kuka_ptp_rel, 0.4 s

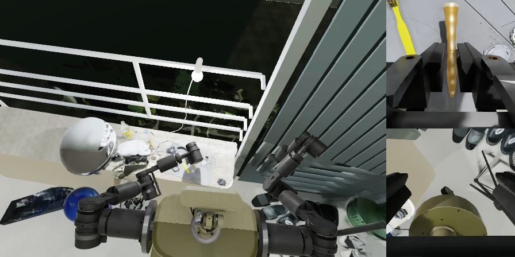R joints -54 95 119 -110 -33 140 -5, 399 -413 222, -5 1 -100, -66 -75 2, 78. L joints -121 -111 149 -63 -10 90 -85, 472 67 55, 17 -3 -98, 39 -92 10, 12. Camera -98 42 1356, 54 3 -84, 9 -100 2

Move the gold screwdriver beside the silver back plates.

L: PTP_REL {A1 -1.05, A2 -0.57, A3 -2.10, A4 5.54, A5 0.70, A6 -3.17, A7 -2.21}
L: GRIP(4.5)
